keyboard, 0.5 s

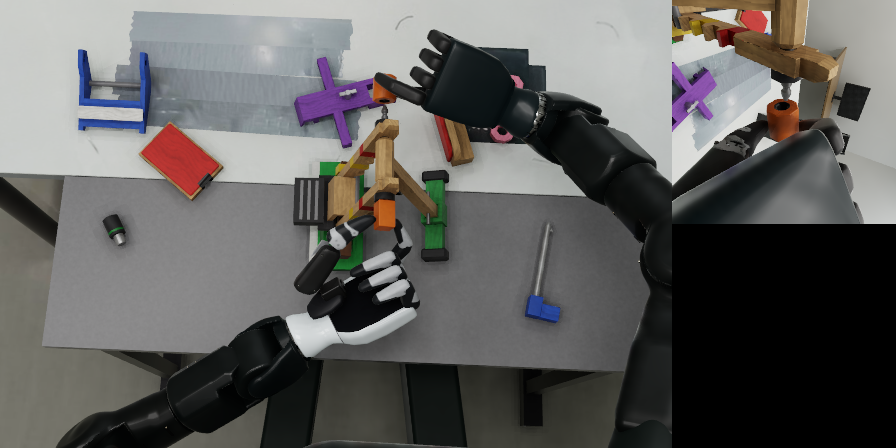R 55 912 422, -86 42 28, -45 -89 -2, 25, tips -12 72 196, -5 115 195, -15 81 136, -37 91 130, -58 103 126. L 54 911 253, 16 -47 87, 96 28 -3, 19, tips 18 63 195, 27 136 187, 33 95 136, 54 101 128, 77 112 122. Camera 1140, 0 96 26, 100 0 0

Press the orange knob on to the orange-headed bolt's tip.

R> f2 s6 k7 e1 x25 L> w1 e1 x19
